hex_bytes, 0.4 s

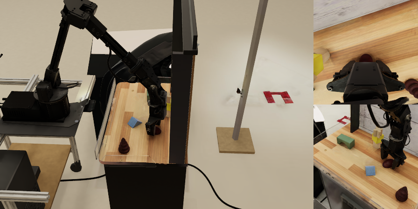R -8 695 760, 1 100 0, -34 0 -94, 45. Camera 712, 0 62 78, 100 0 0

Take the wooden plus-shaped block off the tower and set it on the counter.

8207B358380083383A002
